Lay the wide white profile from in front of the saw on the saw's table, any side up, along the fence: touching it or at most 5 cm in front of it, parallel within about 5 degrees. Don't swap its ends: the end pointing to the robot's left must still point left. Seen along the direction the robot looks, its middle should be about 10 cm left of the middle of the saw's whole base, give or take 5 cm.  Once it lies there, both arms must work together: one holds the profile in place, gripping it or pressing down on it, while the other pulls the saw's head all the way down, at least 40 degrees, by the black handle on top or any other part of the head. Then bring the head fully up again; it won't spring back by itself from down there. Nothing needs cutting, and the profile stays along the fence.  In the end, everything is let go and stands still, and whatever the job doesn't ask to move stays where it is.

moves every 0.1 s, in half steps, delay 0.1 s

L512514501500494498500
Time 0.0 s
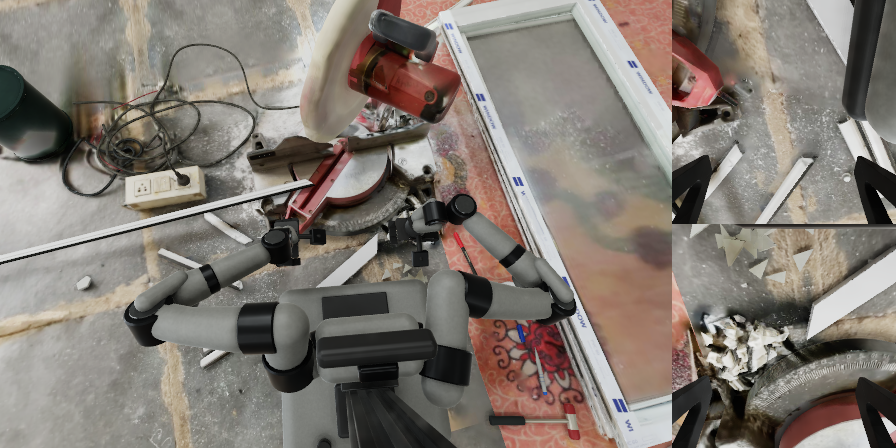C572 R550765327497600498400497492089e617709273 L463764319501600500507500400089e412677262

R496502498 L524528504502488498500
R496502498 L542546500501486494500
L546552502501484494500e514558545
L546556504501482494500e518564546
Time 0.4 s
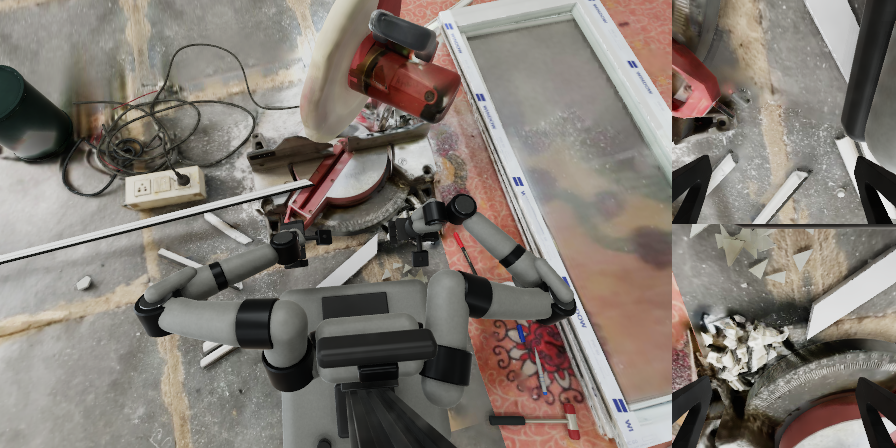C572 R550765327497600498400497492089e617709273 L468770319502600502515502401089e413685267

L550554504503482494500
L552556501501482494500
L550556500501480494500
L550558498499480492500
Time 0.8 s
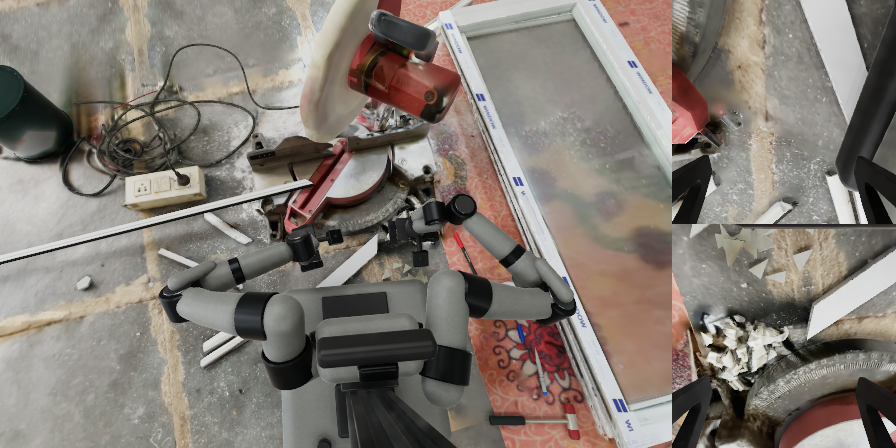C572 R550765327497600498400497492089e617709273 L477781320505600505528503404089e417700273

L551558496499482492500e531582511
L549560494499482494500e536578507
L546554500501480494500
L548554502503480494500
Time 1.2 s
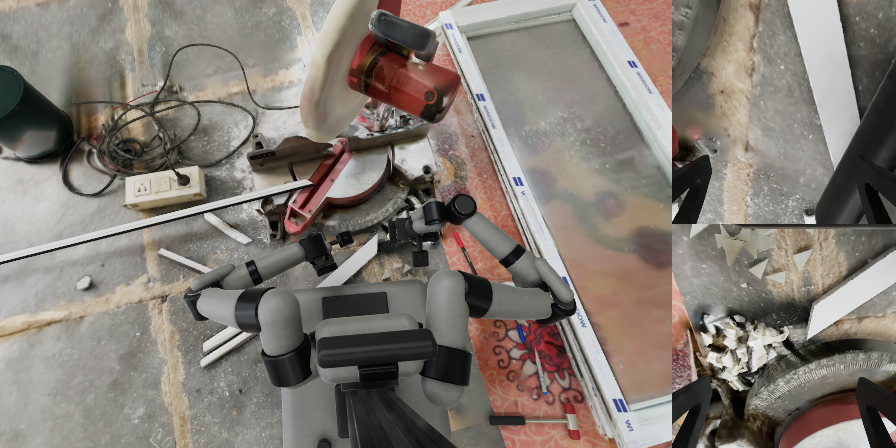C572 R550765327497600498400497492089e617709273 L486792319508600506541502409089e423717275

L551560494499482494500
L551560494499482494500
L546554500503480494500
L528534498500488496500e527534492
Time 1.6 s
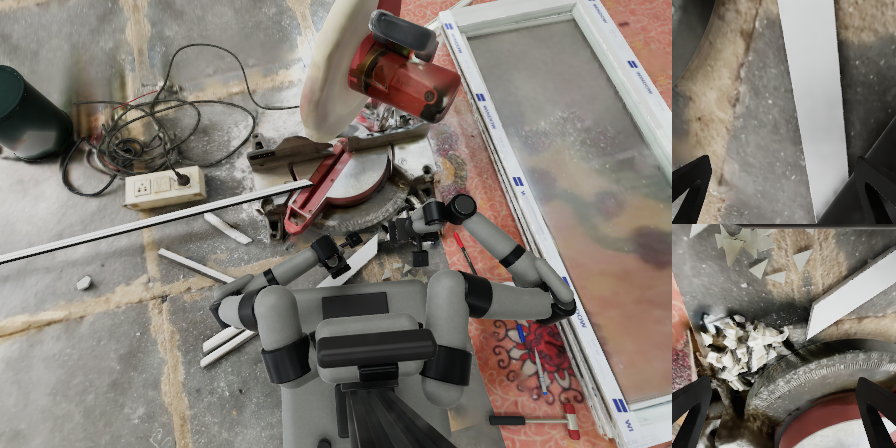C572 R550765327497600498400497492089e617709273 L496803319511599508553501415089e432733271

L525532494498490498500e522524496
L521530510502488498500
L528528506502490496500
L522526498500492496500
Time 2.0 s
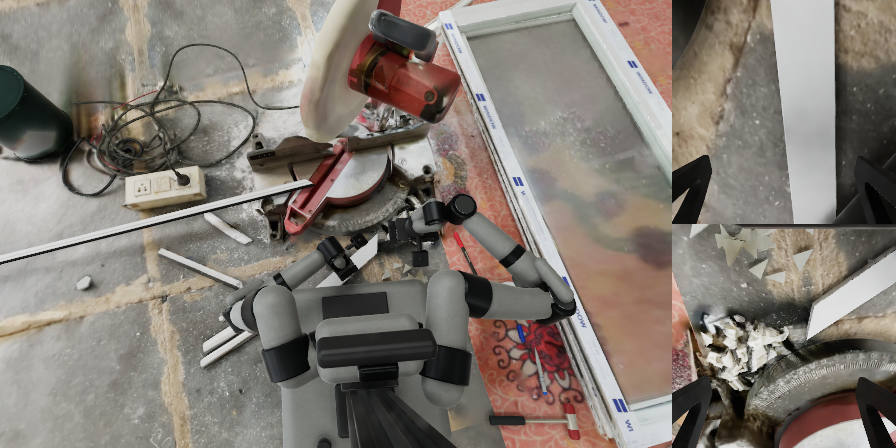C572 R550765327497600498400497492089e617709273 L501809318512599509559500419089e438740269

L514522503502492498500
L511520507502492498500
L512516505502492498500
L505510507
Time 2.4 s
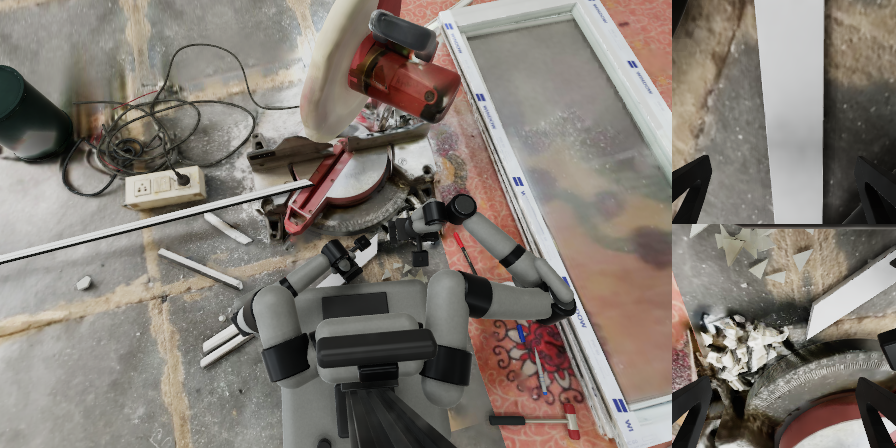C572 R550765327497600498400497492089e617709273 L504813318513599509562499422089e441744267

L504510504
L502510504
L504510504500496500500
L506510505e513514487
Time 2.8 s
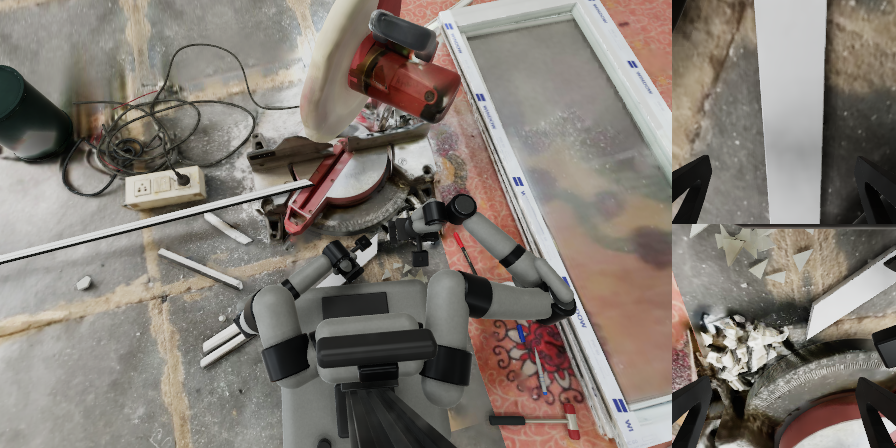C572 R550765327497600498400497492089e617709273 L505815318513599510564500423089e443746266

L506512505502496498500e513514485
L504510498
L504504500
hold
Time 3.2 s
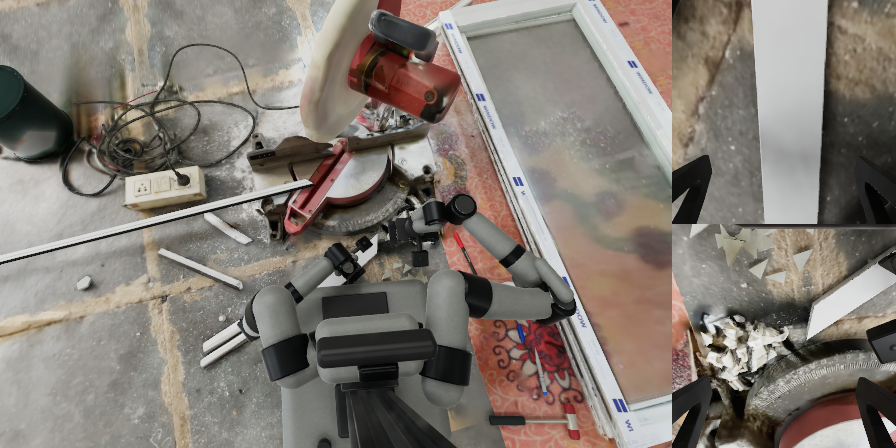C572 R550765327497600498400497492089e617709273 L506817318512599511565500424089e445748264

hold
hold
hold
hold
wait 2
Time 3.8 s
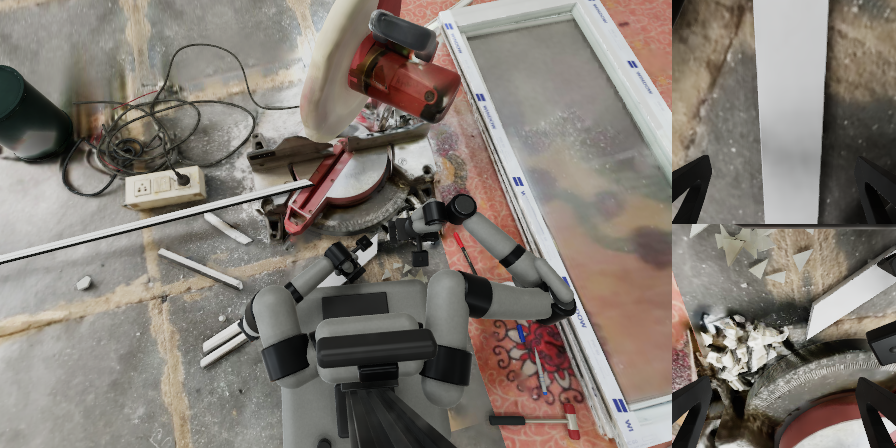C572 R550765327497600498400497492089e617709273 L506817318513598511565500424089e445748264

hold
L498518500
L498536500
L494546495
L498544496500500502500
L502538496
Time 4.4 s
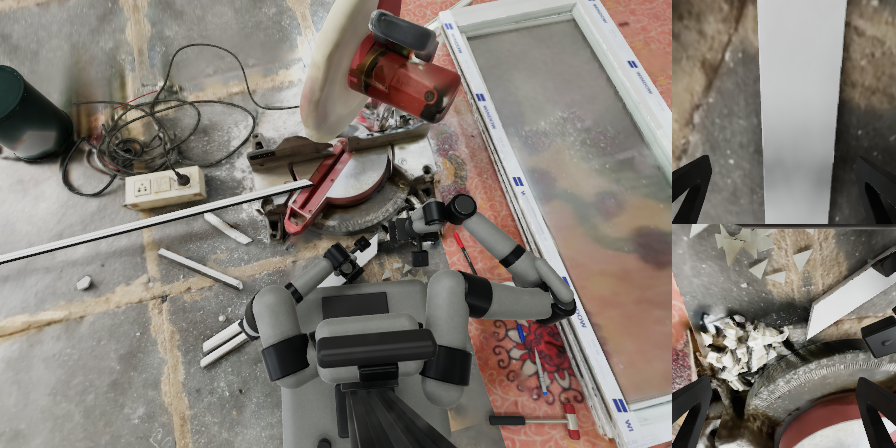C572 R550765327497600498400497492089e617709273 L506823319513598512566500425089e446748264

L505534494
L503528494
L503522494
L503512494498500500460
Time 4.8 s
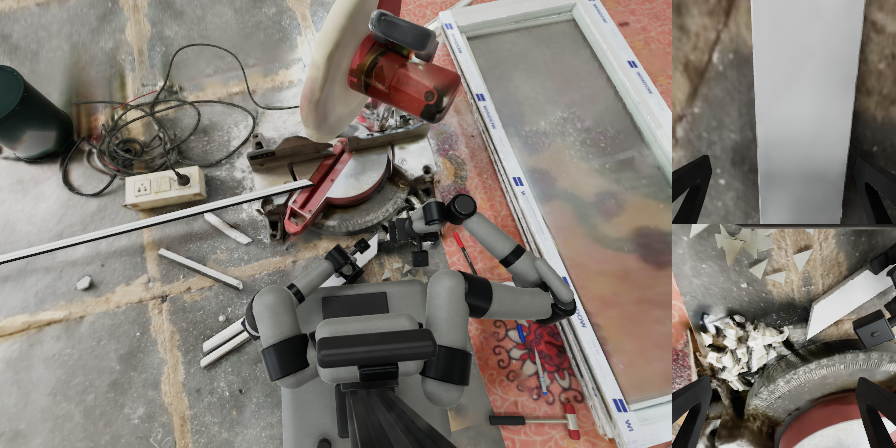C572 R550765327497600498400497492089e617709273 L506830319513598512566500425089e447749265

L503506494498500500460
L503502494500500500460
L499502494500500502460
L499504494500502502460
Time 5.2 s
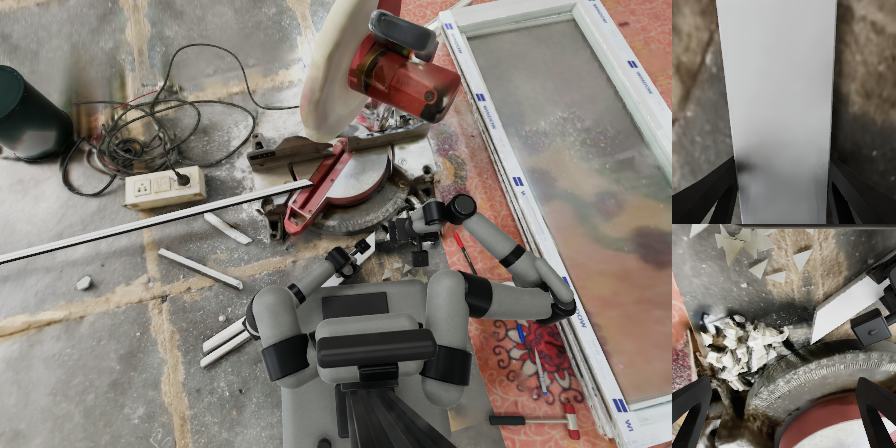C572 R550765327497600498400497492089e617709273 L506830319514598511566500425053e448749265

L499504494500502502460
L498502496500500502460
L494502501500508502490
L489502509500516500490
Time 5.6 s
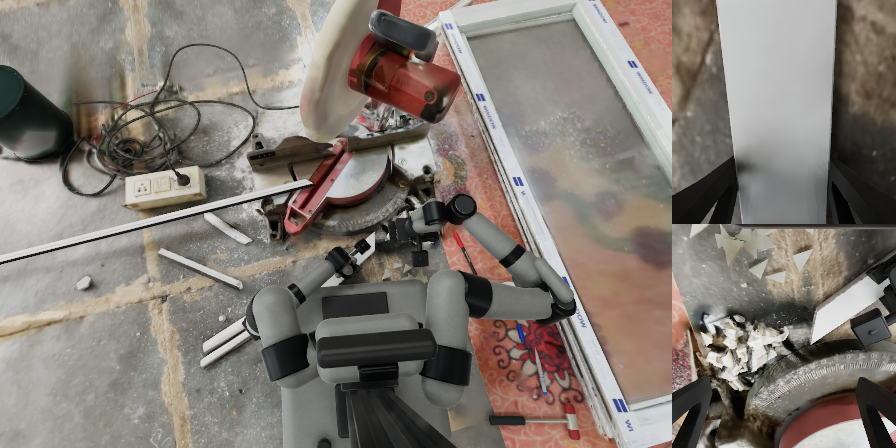C572 R550765327497600498400497492089e617709273 L507830319514598511566500425053e447748266

L480502520500526500490
L465502535500530504490
L460500539500534504490
L460498541502534504490
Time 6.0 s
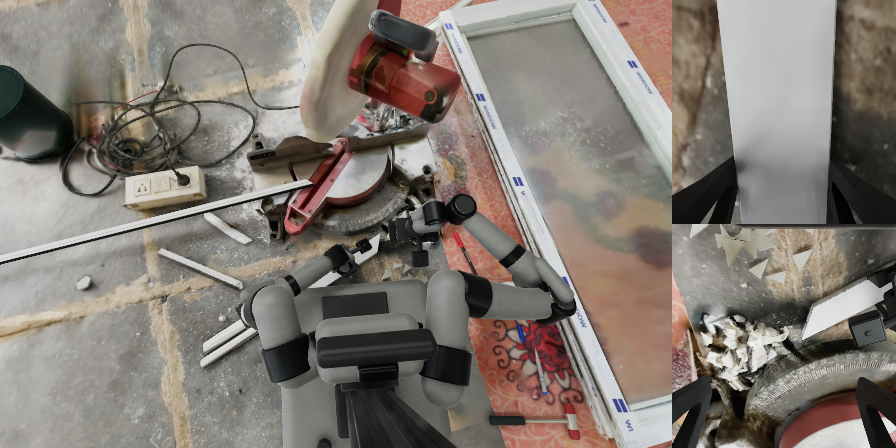C572 R550765327497600498400497492089e617709273 L506830322517598508550498414053e444741273

L457472530502532504490
L458446520502528504490
L464430517502522504490
L472424520504518502490
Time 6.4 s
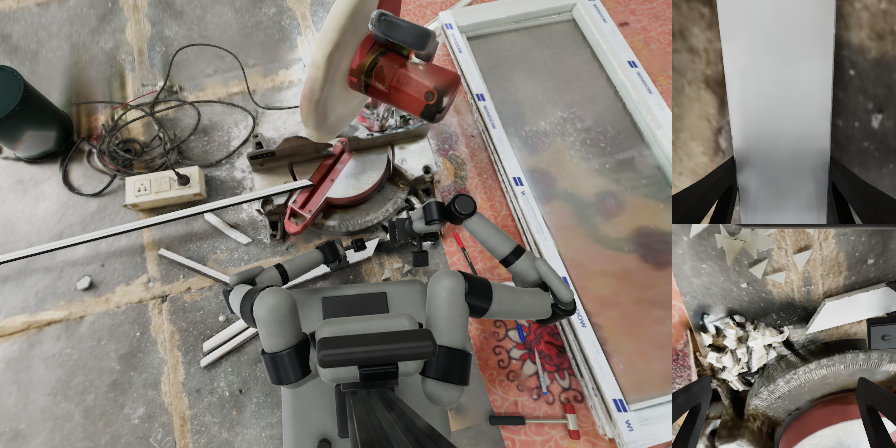C572 R550765327497600498400497492089e617709273 L499825325517599503531498405053e437730280

L479432512504514500490
L475440508502510500490
L480466504
L492484505
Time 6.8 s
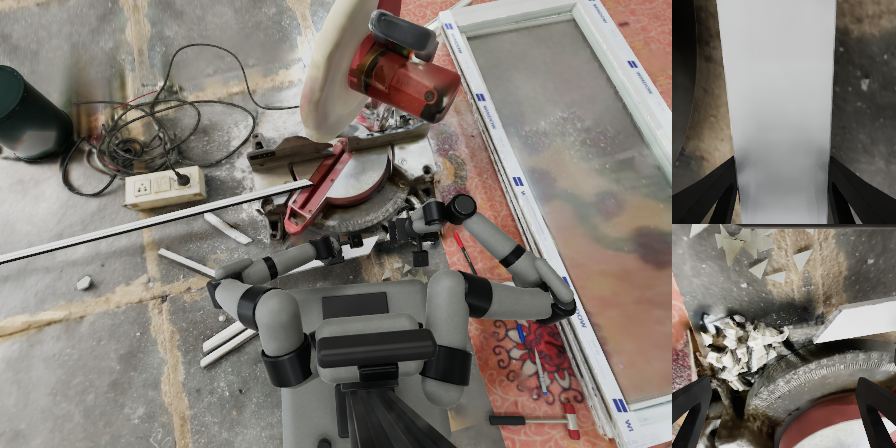C572 R550765327497600498400497492089e617709273 L495814327517598504522500402053e431721282

L498494502
L502494502
L502494502
L502494502
L502496502
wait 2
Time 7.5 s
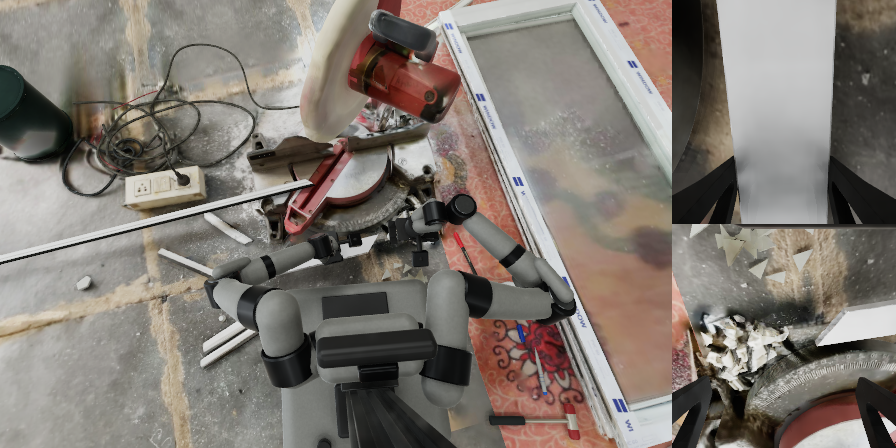C572 R550765327497600498400497492089e617708273 L495812327517598504522500402053e430720282

hold
R507484511497504510494 L502484502504502502490
R514468521496510518494 L504470502508502503490
R525454534494514524500e516428499 L505452510514500503490
R527450533491516529500e514424499 L501446516516500503490
R531440537493516530500 L500436522520500506490
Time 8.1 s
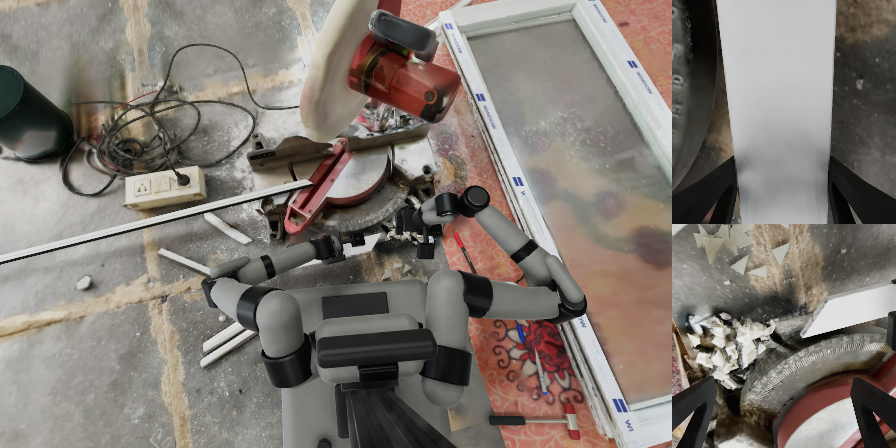C572 R552757331479597494402479501083e619700273 L497804328517598510520507402053e429717282

R531438539493516530500 L501430530522500506490
R527438534491518531500 L503434536522500504490
R527434538493518534500 L498442540520500504490
R523446530496512524500 L493464534514500505490
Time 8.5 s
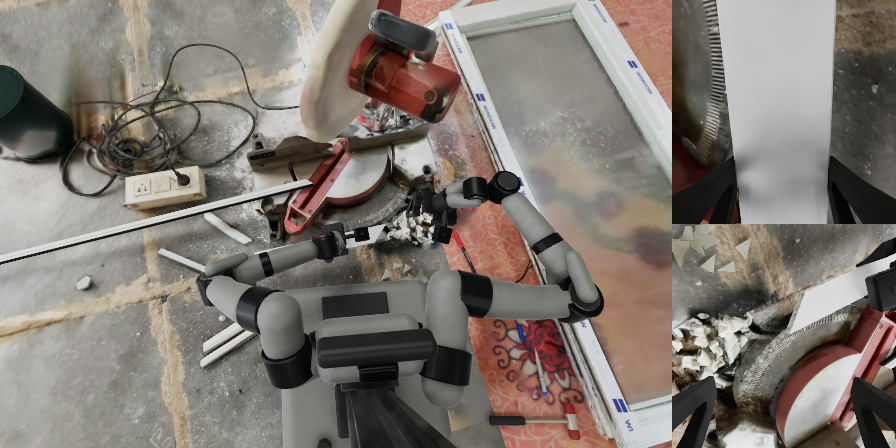C572 R557746338459591492409460513083e620692273 L499793332515597521518518403053e428713283

R514466519497508516500 L491476529512500505490
R507470513499506514500 L494482526510498503490
R509472515499508514500 L496482526510498503490
R511472513497508512500 L498480528510500503490
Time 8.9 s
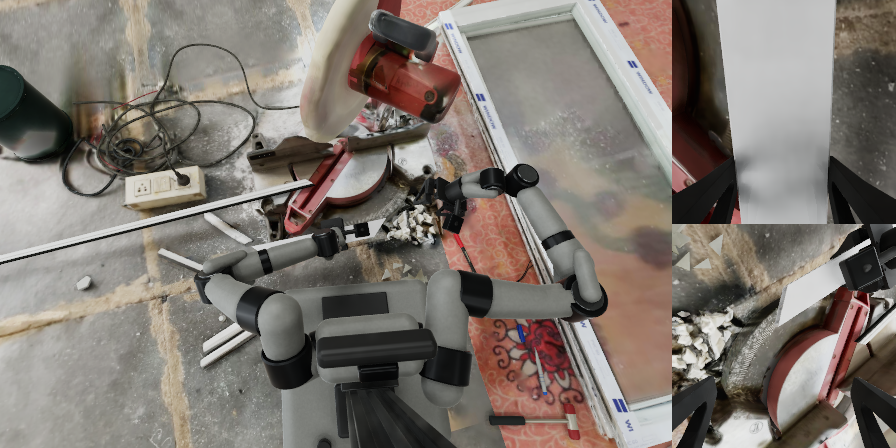C572 R559739342448585494416449520083e620689273 L498789336513596525518522404053e428711284

R509476513497506510500 L498482526510500501490
R509474513499504510500 L500484526510500501490
R509474511499504512500 L498486528508500501490
R509472513497506512500 L497484532510500501490
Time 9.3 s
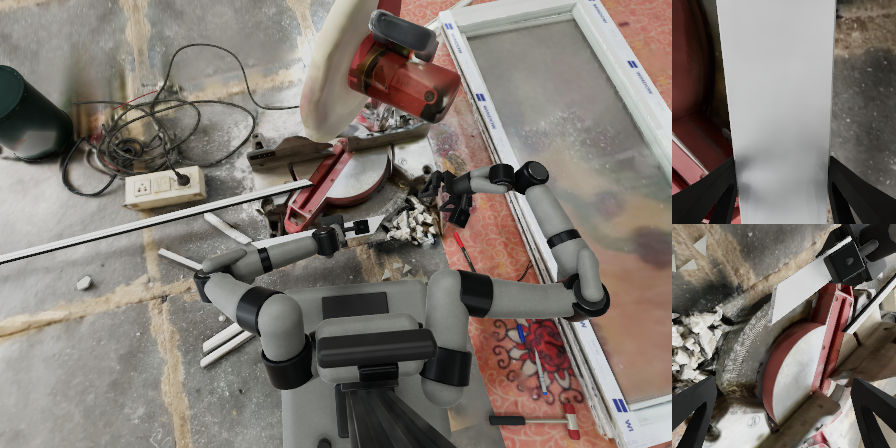C572 R561734344441581495421444524083e620688273 L498786338513595528517526405053e428710285

R509472513497506512500 L499482534510500501490
R509472513499506512500 L497486530508498503490
R507476511499504512500 L500486528508498503490
R507476511497504512500 L500486528508500501490
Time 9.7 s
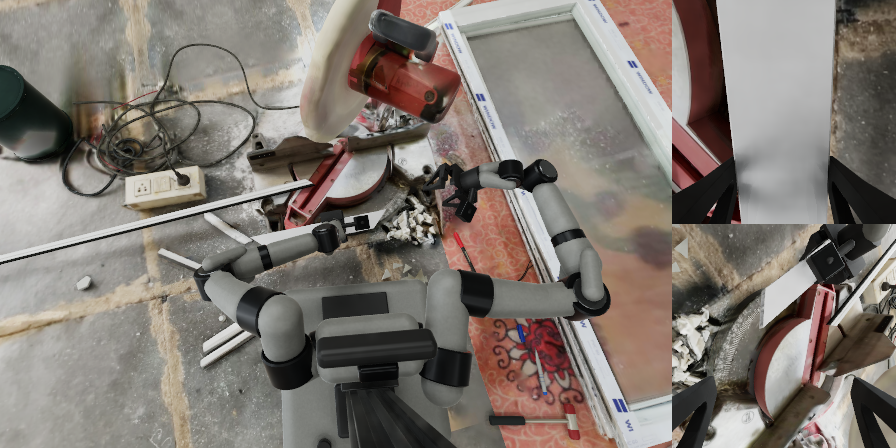C572 R563729347434575496428437529083e620687273 L498784343513594532517530406053e428709286

R507472513499506512500 L495488530508500501490
R507468513499506512500 L493490532508500503490
R509468511499506512500 L493490532508498503490
R511468513499506512500 L497488530506500501490
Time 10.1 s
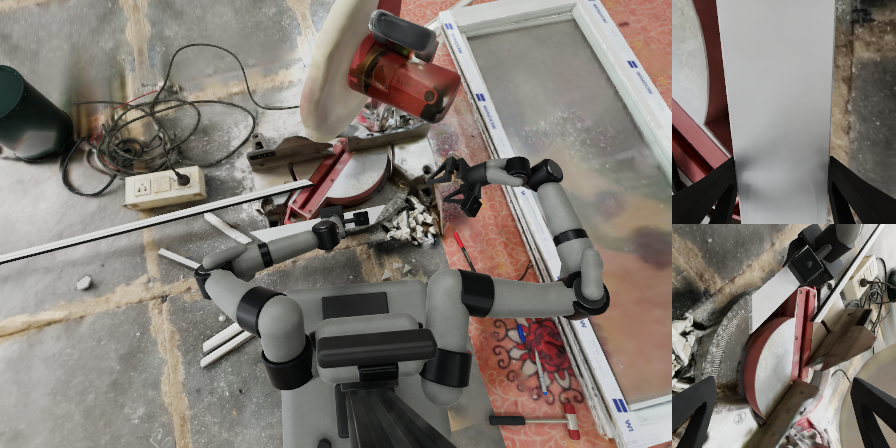C572 R563724349428569497434432533083e620687274 L497783346512593534517532407053e429708287

R509474511499506510500 L500488528506500501490
R509476511497506510500 L497488530508500501490
R507472509497506512500 L497490530508500501490
R511470511499506510500 L497490532506498501490
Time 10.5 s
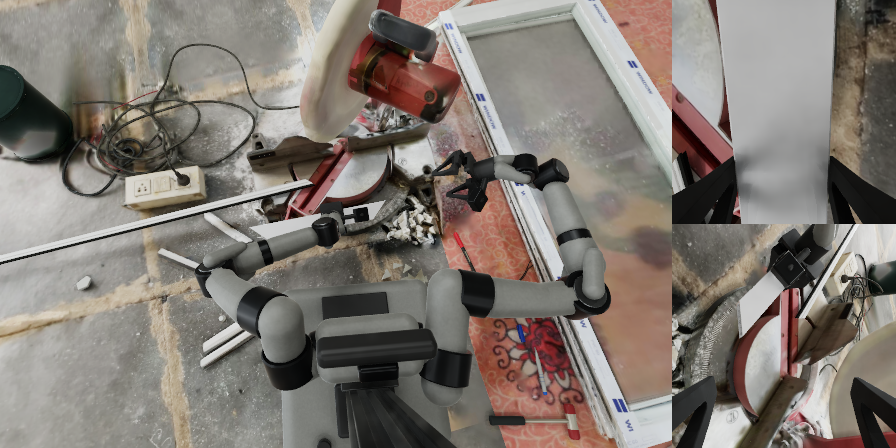C572 R565719351422563499441428537083e619686274 L497782349512592536516534407053e429708288

R509470511499504510500 L497490532506498501490
R511470511499506510500 L499488532506500501490
R509468509499506512500 L498490528506500501490
R507470509497506512500 L495490530506500501490
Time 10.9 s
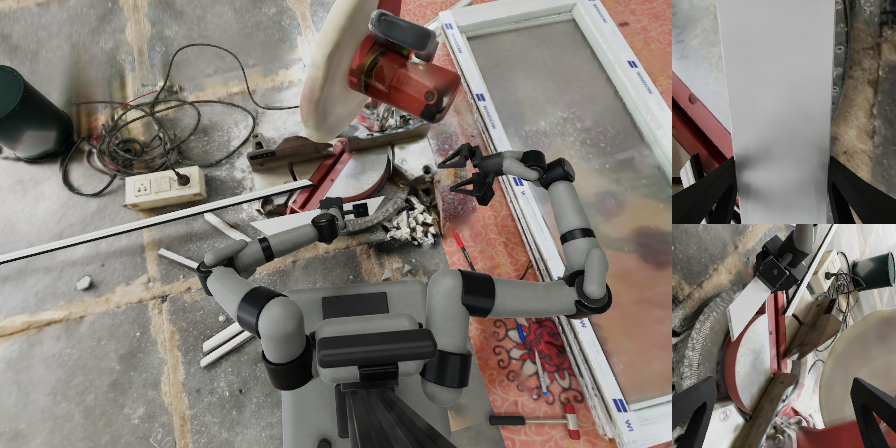C572 R566713353418557501448424540083e619685274 L497781353512592538516536408053e430707289

R511470509497506510500 L497490532506500501490
R511468509499506510500 L495490532506500503490
R511470511499506510500 L497490530506500503490
R509470511497506510500 L497492530
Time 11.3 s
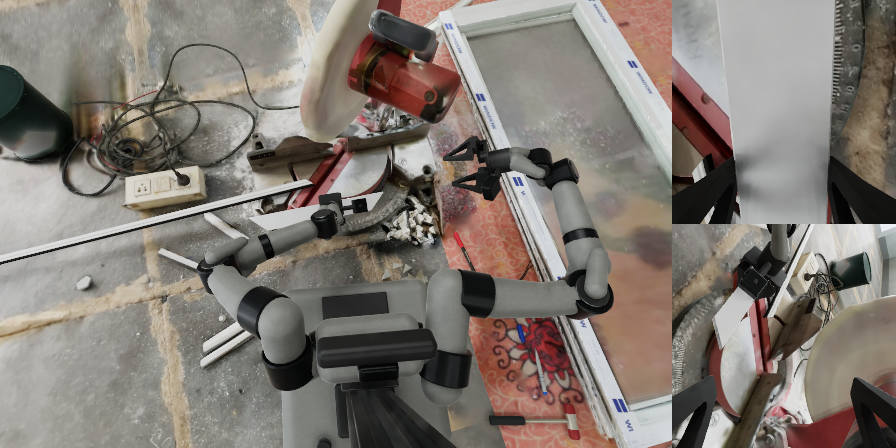C572 R567707354413549504457421543083e619684274 L496781357511591539516537408053e431706289

R509470509497506510500 L497492530506500501490
R507480507497506506500 L498490526506498501490
R509480509497506506500 L498492524
R509474511497506510500 L498494526
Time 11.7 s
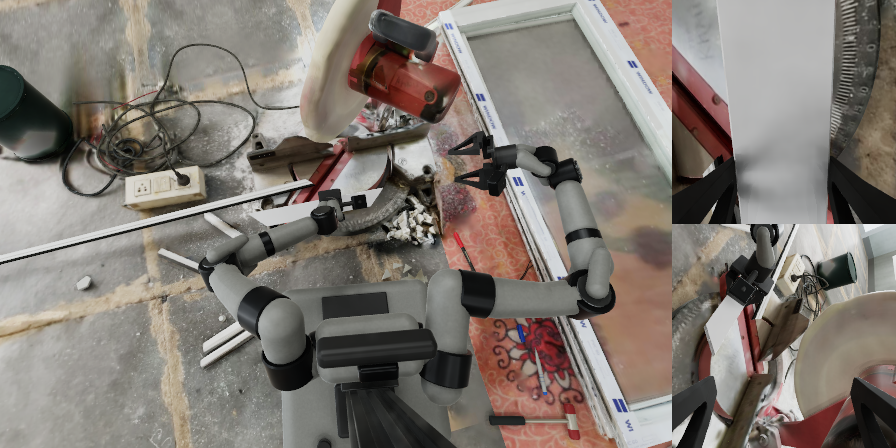C572 R568702355411544505462419545083e619683274 L495781360511591540516538409053e432706290

R509468511497508512500 L496494528
R507470509497508510500 L495492530
R507470511495508510500 L497492530506500501490
R509468511497508510500 L497492530506500501490
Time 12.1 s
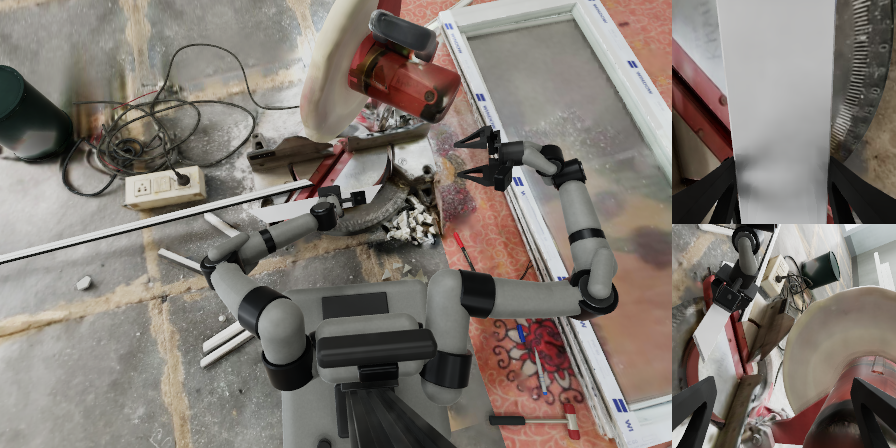C572 R569697357408538508470417548083e619681273 L495781364511591540516538409053e433706291

R507474509497506508500 L498492526
R507474511497506508500 L498492526
R507470513497506510500 L498494528
R509470513497508512500 L496494528
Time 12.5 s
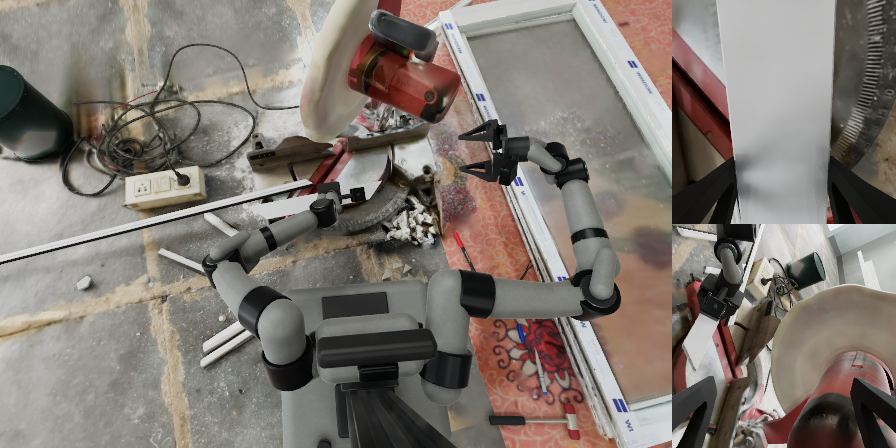C572 R570691359405531511479416550083e619679273 L494781367511591541516539409053e434706292

R509470513497508512500 L495494530
R509470515495508510500 L497494530
R509466515497508510500 L497494530
R507474511499506508500 L498494524
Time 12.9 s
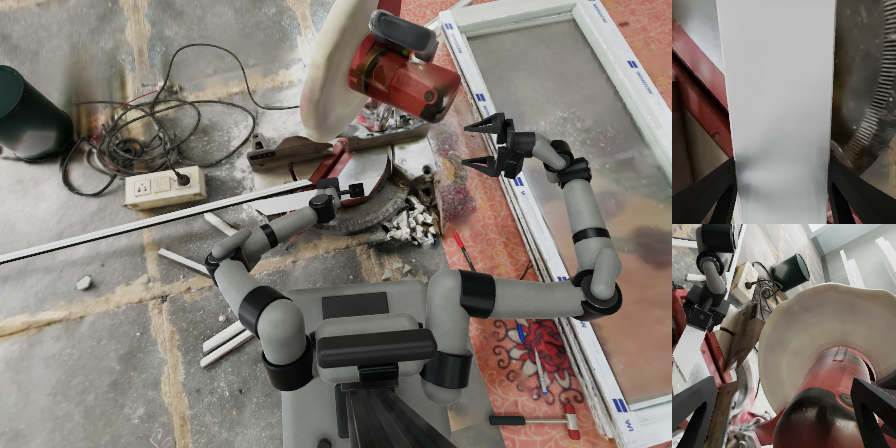C572 R571686360404525513485416552083e619678273 L494782371511591541516539409053e435706293

R507476513497506510500 L496494524
R509474517495508512500 L496494526
R508470519497508512500 L495494530
R506468519499508512500 L495494530
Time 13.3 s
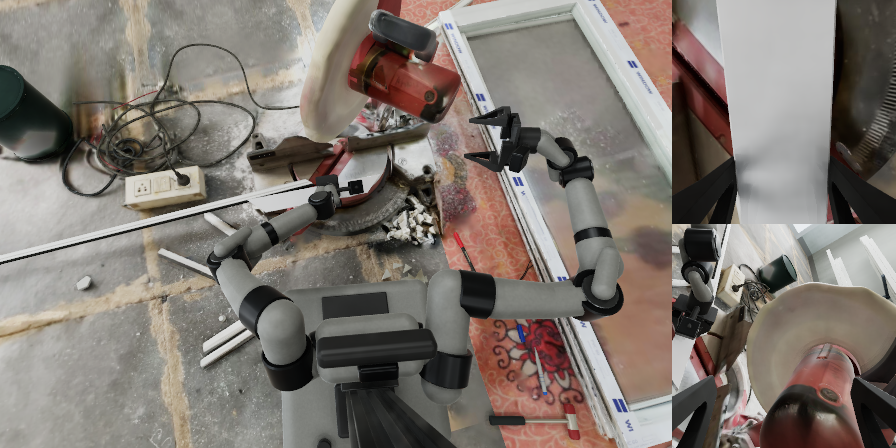C572 R572681362403519517493417555083e619678273 L493782374511591541516539409053e436706294

R506468519499508512500 L497494530
R506468519497508512500 L497494530
R505476514497506510500 L498492524
R505476516499506510500 L498492524
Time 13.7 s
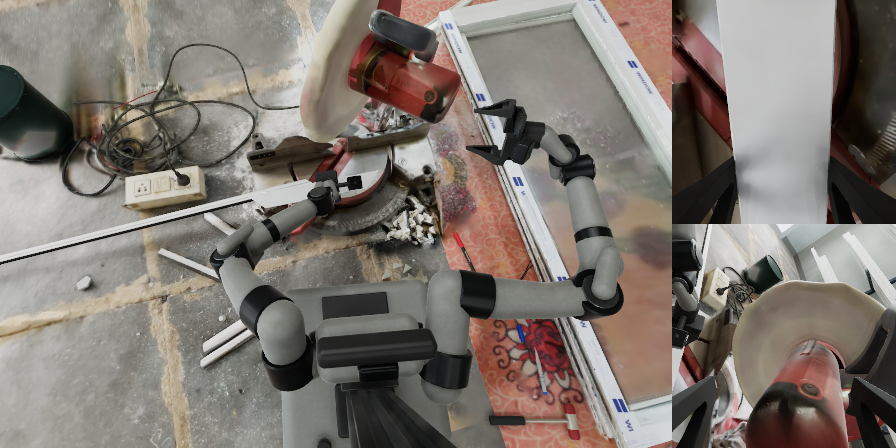C572 R572676365403513520501417556083e619678273 L492783378511591541516539409053e438706296

R504474520499506512500 L495496530
R504470524499506512500 L493496534
R504466524499506512500 L493494534
R504468522499506512500 L495494532
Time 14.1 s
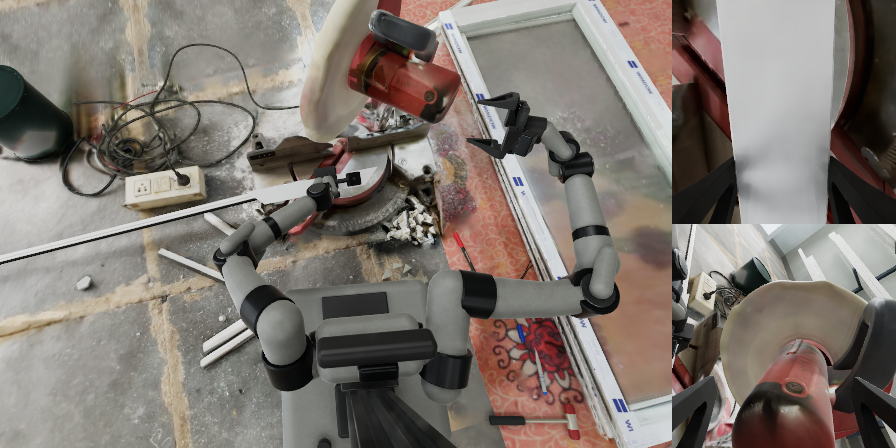C572 R572673368403508523507419558083e619680274 L491783381511591541516539409053e439707297

R502472524499508512500 L497494532
R502476528499508512500 L497496532
R500476528499506510500 L497496532
R500478528499506510500 L497496532
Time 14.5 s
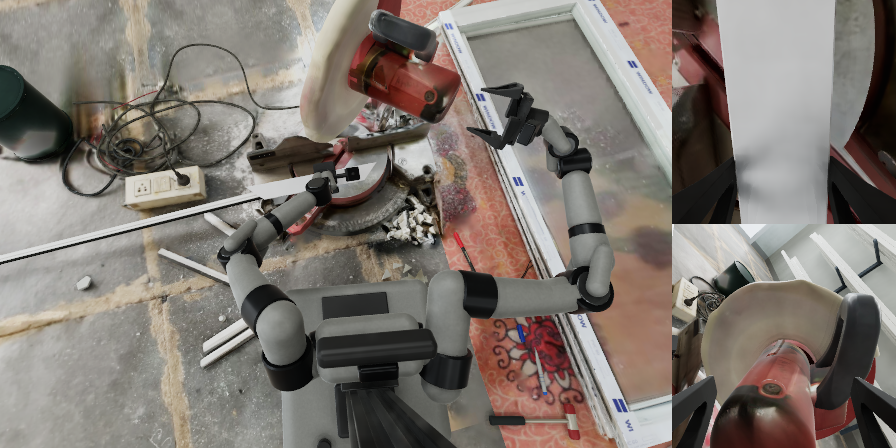C572 R572669373404501526515421559083e618682276 L490784386511591541516539409053e442707298

R500478526501506510500 L495496530
R500482528501506508500 L495494530
R497486532499504508500 L495496532
R495486532499504508500 L495496534
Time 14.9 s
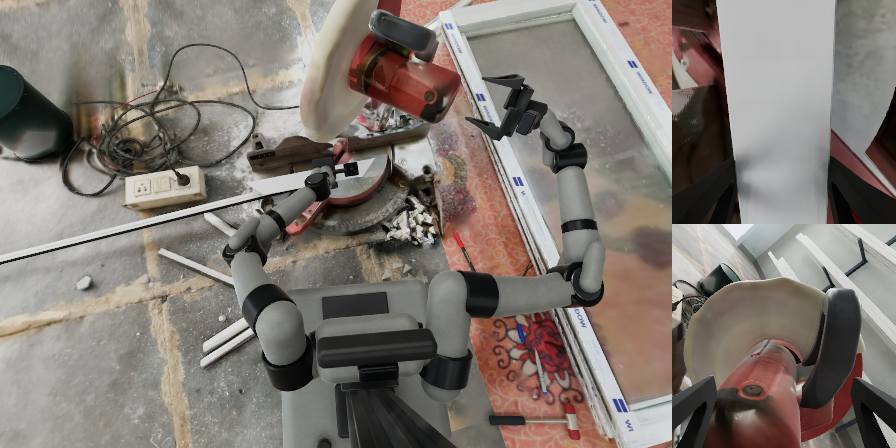C572 R572666378405496530522422559083e617686279 L490785390511590541516539409053e445707300

R493486530499504508500 L497494532
R494488528499504506500 L500494528
R493488530499504506500 L498498528
R489490529497504506500 L497500530
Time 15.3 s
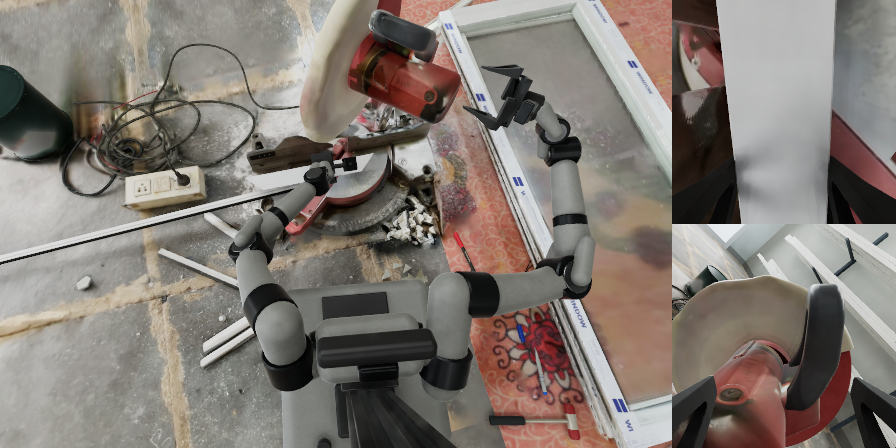C572 R571664383405491532526423558083e614689284 L489785395511590541516540410053e448708302

R487492531497504506500 L498500528
R487492531499504506500 L498502526
R487492529499504506500 L500504524
R484492527497502506500 L500508518
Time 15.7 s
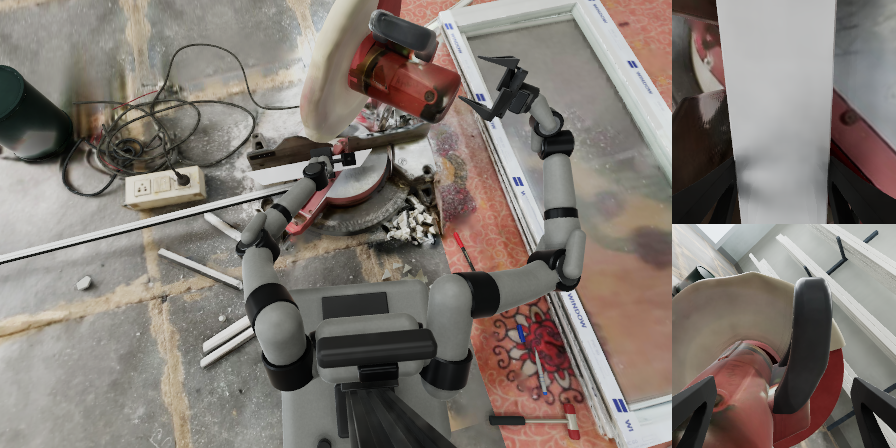C572 R568662389407488534530424558083e612691288 L488786400511590542516540410053e452708303

R484492525497502506500 L501514512
R482492525 L501518508
R482494526500504504500 L499520508
R482494525 L499518508
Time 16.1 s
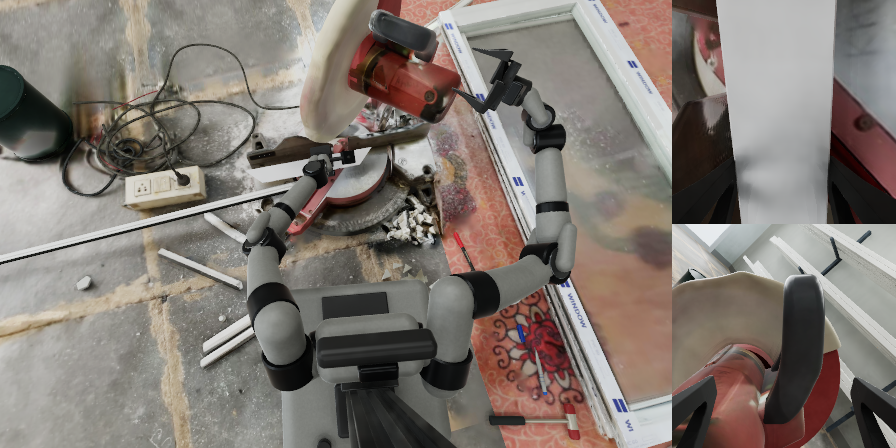C572 R565661393407486535533426558083e609693292 L487788402511590542516540410053e455709305

R482494521498502504500 L501516506
R482494519 L504516504
R482494517 L504514504
R485494515 L502512504
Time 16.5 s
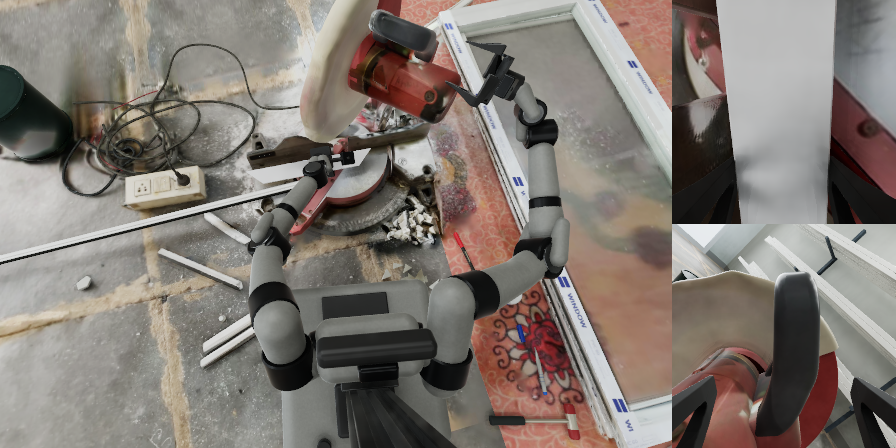C572 R562660396408484536535427558083e606693295 L487791403511590542516540410053e458710305

R487496515500502502500 L500510504
R489498515 L500510504
R493500509 L500506504
R493500509 L502506504
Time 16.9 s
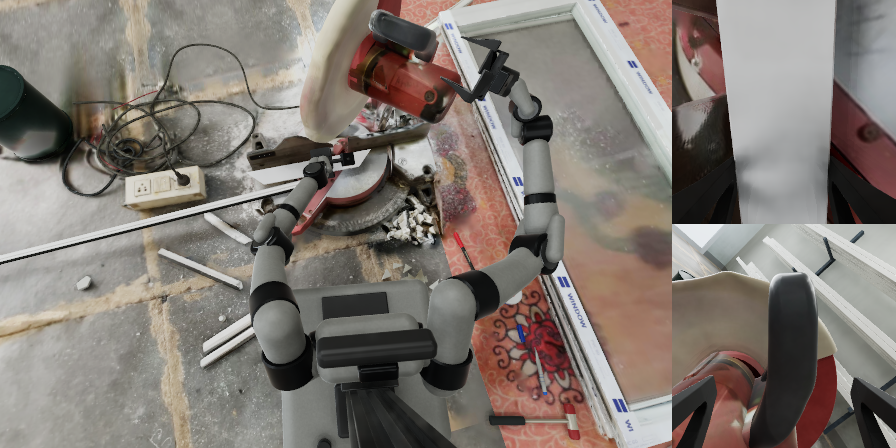C572 R559659398408483536536427558083e604693297 L487793403511590541516540410053e459711305

R491498509 L500506504
R489498509 L502508504
R489498509 L500508502
R491500509498502502500 L500508502
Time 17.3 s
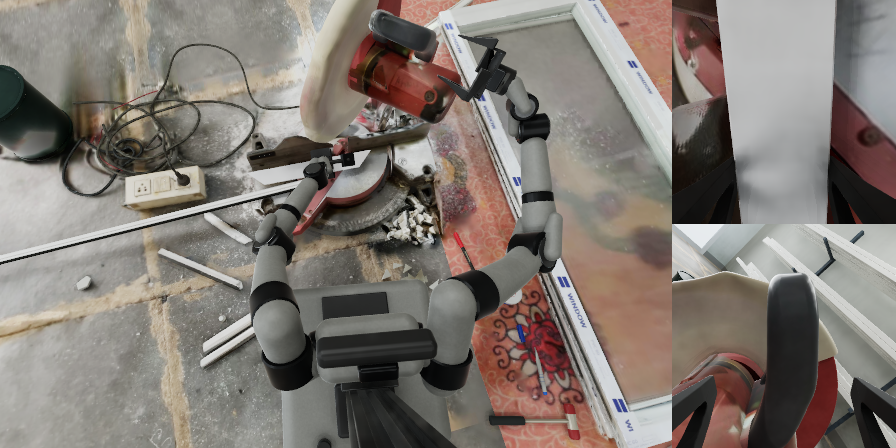C572 R557659399408483536536427558083e603693298 L487794403511590542516540410053e460711305

R491500509 L500508502
R491500509 L502506504
R489498507 L500506504
R491498507 L500506504
